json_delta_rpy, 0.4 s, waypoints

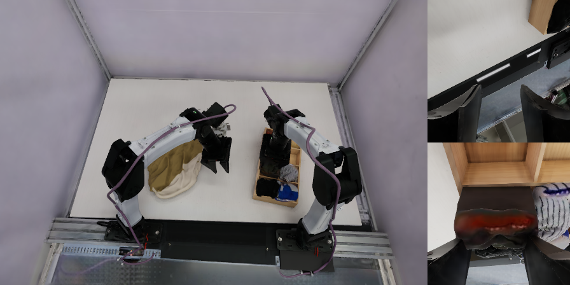R 258 -190 88, 0 0 -100, -18 -98 0, 51. L 213 -2 145, -8 -43 -90, -13 -89 44, 40. Camera -168 7 973, 50 3 -87, 5 -100 0

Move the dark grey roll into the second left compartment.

{"right": {"position": {"x": -0.3, "y": 0.5, "z": -32.8}, "rotation": {"roll": -0.1, "pitch": 0.9, "yaw": -0.2}, "grip": 0.74}, "left": {"position": {"x": 0.4, "y": -0.3, "z": 0.6}, "rotation": {"roll": -0.4, "pitch": -0.2, "yaw": -0.3}}}
